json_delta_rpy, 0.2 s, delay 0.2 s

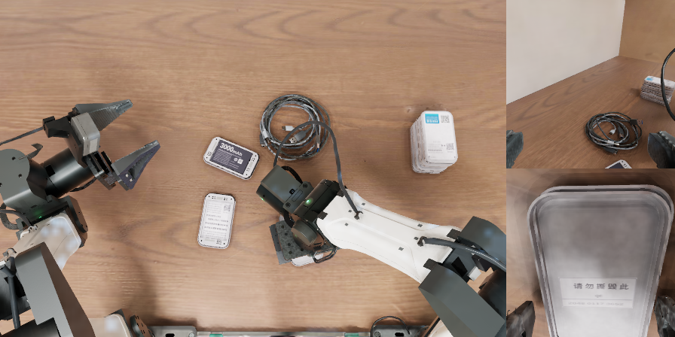R 180 -39 16, -3 4 -100, 26 -97 -4, 76. L 323 227 225, 57 -82 0, -82 -57 1, 75. Camera 26 38 890, 33 2 -95, 0 -100 -2

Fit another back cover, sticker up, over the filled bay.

{"right": {"position": {"x": 0.5, "y": -0.1, "z": 0.6}, "rotation": {"roll": 0.4, "pitch": -0.2, "yaw": 0.0}, "grip": 0.79}}
